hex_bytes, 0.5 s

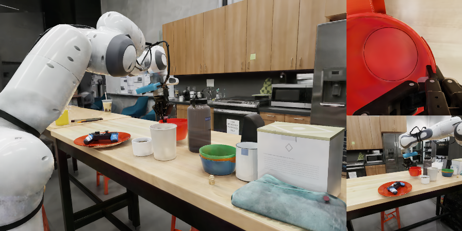R -49 191 1048, 7 99 -12, -69 14 71, 3. Camera 282, -1 15 99, 100 4 0

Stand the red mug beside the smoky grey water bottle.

7C17AB8C77FA7EE7AFFFA
